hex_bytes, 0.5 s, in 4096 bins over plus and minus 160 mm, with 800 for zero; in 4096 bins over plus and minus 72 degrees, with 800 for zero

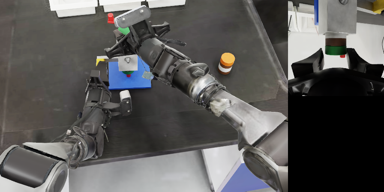R -45 602 571, -45 37 81, -87 1 -49, 40. L -111 693 518, 10 -1 100, 1 -100 -1, 20. Camera 819, 0 85 53, 100 0 0

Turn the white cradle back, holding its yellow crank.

7FD8037F88028017FC92D7FF8017FB800800800CEB
